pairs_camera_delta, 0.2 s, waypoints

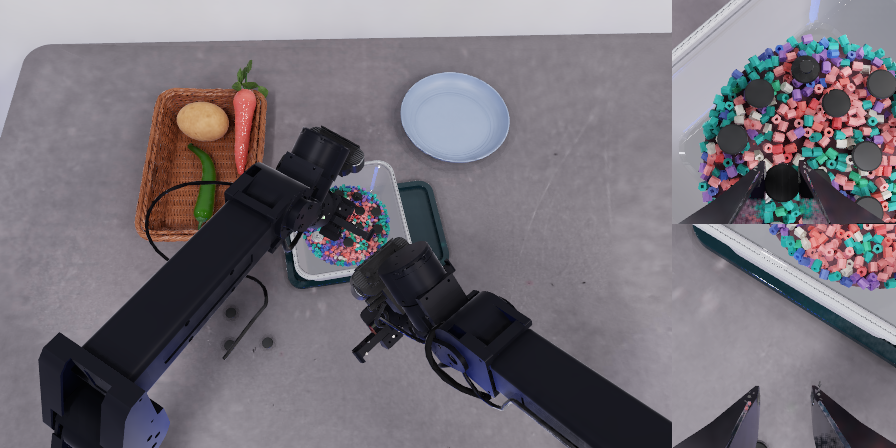R 66 111 701, -31 2 95, 75 -62 25, 24. L -10 -20 752, 24 1 97, 85 48 -22, 15. Camera 774, 0 -40 -92

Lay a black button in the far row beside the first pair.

R: position x=-10 y=-32 z=-6 rotation rx=-0.1 ry=-2.0 rz=-3.3 grip=-1 | L: position x=-37 y=+26 z=-31 rotation rx=+0.3 ry=+0.9 rz=+2.2 grip=-15
